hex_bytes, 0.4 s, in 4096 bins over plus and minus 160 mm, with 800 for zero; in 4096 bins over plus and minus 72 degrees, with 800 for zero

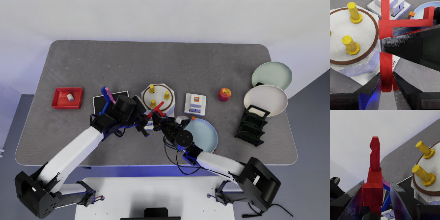R -15 735 320, -60 3 80, 52 77 37, 31. L -52 756 301, 52 76 38, 58 1 -81, 14. Camera 942, 3 91 41, 100 -3 0

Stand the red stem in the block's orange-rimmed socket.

8037FB804800800800A02800800800800800800FFF
